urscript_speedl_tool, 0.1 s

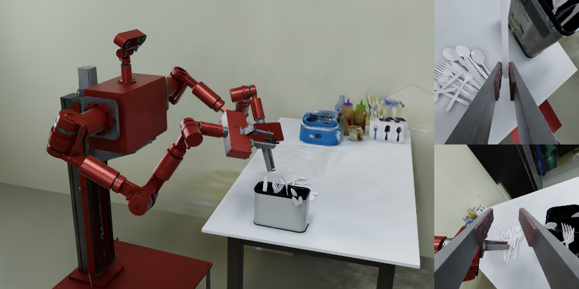R 182 588 1651, 91 28 31, 10 58 -81, 40. L 200 738 1766, 21 85 -48, -79 -15 -60, 9. Base. Camera 870, 0 34 94, 100 0 0

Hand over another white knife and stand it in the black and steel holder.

speedl(in_tool([0.000, 0.000, 0.000, 0.00, 0.00, 0.00]), a=5) # right
rq_move(148) # right
speedl(in_tool([0.084, 0.044, -0.034, -0.24, 0.40, 0.49]), a=5) # left
rq_move(238) # left
set_base([0.000, 0.000, 0.00])
